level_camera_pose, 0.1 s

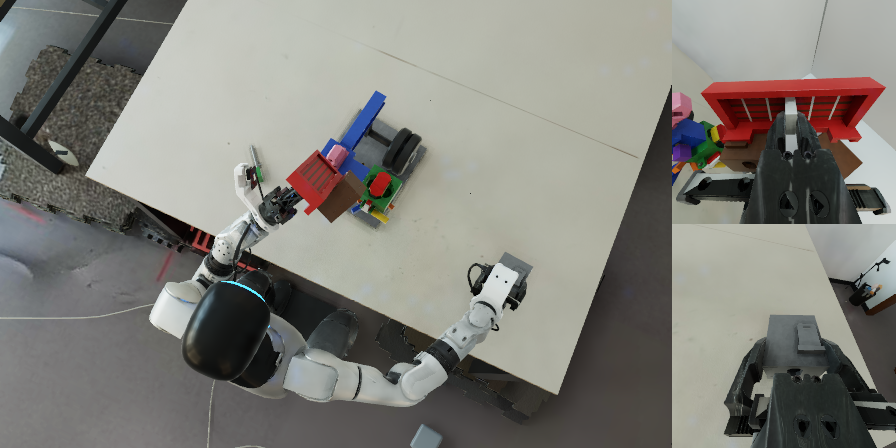R 374 1317 194, 57 49 66, 81 -21 -55, 68. L -44 1078 333, 77 -45 45, -19 -83 -52, 12. Camera 1398, 0 97 23, 100 0 0
R594829299557549566581479445068 L489769333577455545481417448012

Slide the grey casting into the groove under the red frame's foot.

R587830299532571563594483471028 L489769333577455545482417448000
